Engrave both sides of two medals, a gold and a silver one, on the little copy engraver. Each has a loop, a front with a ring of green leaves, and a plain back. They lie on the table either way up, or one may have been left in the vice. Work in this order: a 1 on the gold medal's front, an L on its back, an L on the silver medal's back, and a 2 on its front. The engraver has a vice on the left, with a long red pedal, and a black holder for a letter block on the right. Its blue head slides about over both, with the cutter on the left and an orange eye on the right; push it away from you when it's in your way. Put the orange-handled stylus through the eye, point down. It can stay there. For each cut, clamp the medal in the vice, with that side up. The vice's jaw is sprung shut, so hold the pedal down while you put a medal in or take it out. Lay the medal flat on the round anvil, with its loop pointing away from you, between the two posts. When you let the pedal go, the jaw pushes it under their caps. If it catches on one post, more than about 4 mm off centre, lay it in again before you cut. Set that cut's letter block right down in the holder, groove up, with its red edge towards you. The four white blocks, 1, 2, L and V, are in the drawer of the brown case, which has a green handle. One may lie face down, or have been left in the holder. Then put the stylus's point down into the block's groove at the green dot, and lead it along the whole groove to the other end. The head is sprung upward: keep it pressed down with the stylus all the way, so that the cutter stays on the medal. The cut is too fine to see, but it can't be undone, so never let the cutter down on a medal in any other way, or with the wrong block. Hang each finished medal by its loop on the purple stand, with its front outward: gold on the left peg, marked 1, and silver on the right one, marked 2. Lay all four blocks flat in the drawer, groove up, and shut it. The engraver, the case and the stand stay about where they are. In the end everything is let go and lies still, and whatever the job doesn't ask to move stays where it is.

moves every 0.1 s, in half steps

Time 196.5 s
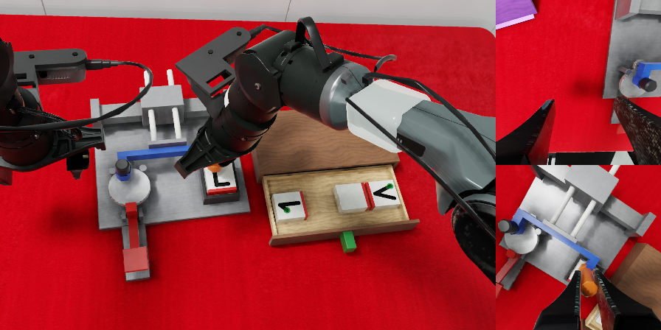C560 R509652337481596519571500570017 L456649324499600507598499519073

R515538487491502491490
R518542484489502491490
R520548482487500489490
R522552480485500488490
R522552478485500486490
R522552478485500486490
R522552478485500488490
R522550478485500488490
R522550478485500488490
R524552478485500486490
R524552478485500486490
R522550478485500486490
R522550478485500488490
R519546474487500489490
R515540469489498489490
R518540466489498489490
R522540462487498489490
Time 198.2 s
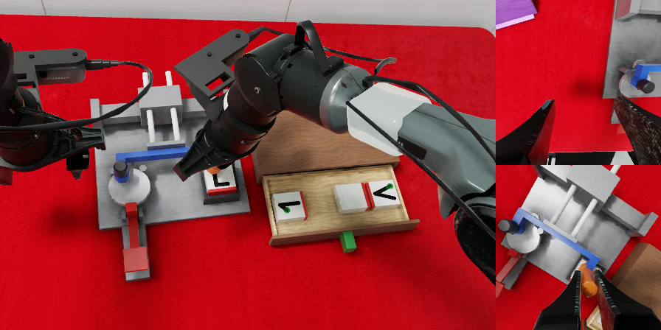C560 R509652336480596519571500571017 L456649324499600507598499519073

R524540464487498489490
R524542466487498489490
R523542472487498489490
R521540474487498489490
R521540476487500489490
